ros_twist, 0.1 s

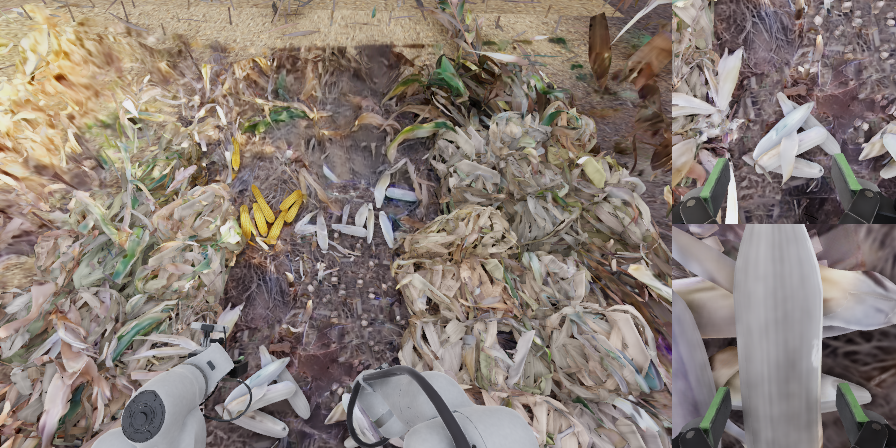R 324 -172 259, -1 17 -99, 58 -80 -14, 91. L 346 296 682, 47 2 -88, 0 -100 -2, 90. Camera 146 -10 1547, 61 4 -79, 6 -100 0

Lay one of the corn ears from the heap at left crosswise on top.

right_twist: {linear: {x: 0.000, y: 0.000, z: 0.000}, angular: {x: 0.00, y: 0.00, z: 0.00}}
right_gripper: {position: 0.090}
left_twist: {linear: {x: 0.000, y: 0.000, z: 0.000}, angular: {x: 0.00, y: 0.00, z: 0.00}}
left_gripper: {position: 0.091}
